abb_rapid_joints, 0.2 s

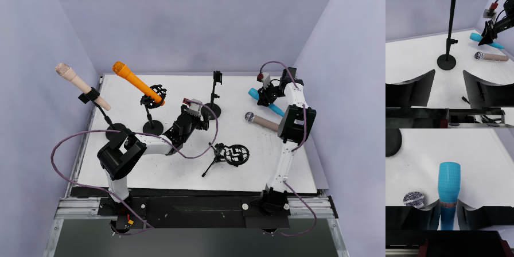R joints -14 142 124 -51 -37 -57, 547 -364 60, 43 51 -75, 76 -65 0, 37. L joints -46 106 53 46 -17 -10, 396 -33 150, 87 -47 -14, -45 -88 14, 74. Camera -156 9 966, 50 0 -87, 0 -100 0
T_ROB_R: MoveAbsJ [-14.5,141.5,123.8,-50.6,-36.5,-56.7], vmax, fine, tool0;
T_ROB_R: g_MoveTo 36.6;
T_ROB_L: MoveAbsJ [-45.8,106.1,52.6,46.0,-17.3,-10.4], vmax, fine, tool0;
T_ROB_L: g_MoveTo 74.1;

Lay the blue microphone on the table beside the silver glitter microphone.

T_ROB_R: MoveAbsJ [-14.7,145.0,123.4,-51.0,-34.4,-60.6], vmax, fine, tool0;
T_ROB_R: g_MoveTo 0.0;
T_ROB_L: MoveAbsJ [-50.2,94.1,51.6,35.8,-31.4,-16.9], vmax, fine, tool0;
T_ROB_L: g_MoveTo 74.6;
